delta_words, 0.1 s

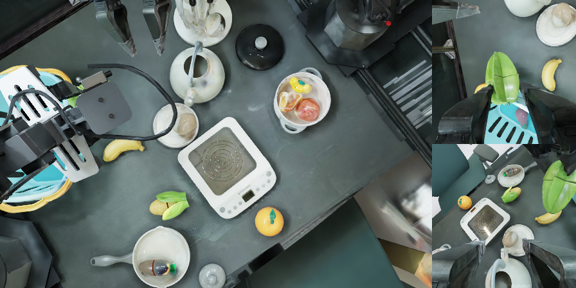R -112 468 218, 13 65 -75, -94 32 11, 43. L -202 464 125, 8 83 54, 43 46 -78, 31. Camera 703, 0 99 14, 100 0 0

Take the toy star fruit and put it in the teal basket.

R right 16 down 19 away 16 tipaway 8 cw 1 tipleft 3 close 1 L left 31 away 1 tipnear 3 ccw 1 tipright 4 close 31
